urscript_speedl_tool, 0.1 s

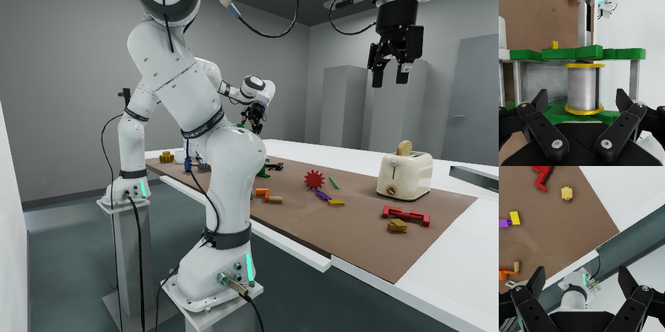R 309 -52 594, 0 100 0, 7 0 -100, 88. L -12 101 1254, -36 67 -65, -52 -72 -46, 87. Camera 327, 0 22 98, 100 0 0

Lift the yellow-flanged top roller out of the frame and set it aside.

speedl(in_tool([0.000, 0.000, 0.000, 0.02, 0.01, -0.02]), a=5) # right
rq_move(0) # right
speedl(in_tool([-0.001, 0.018, 0.092, 0.00, 0.00, 0.00]), a=5) # left
rq_move(1) # left
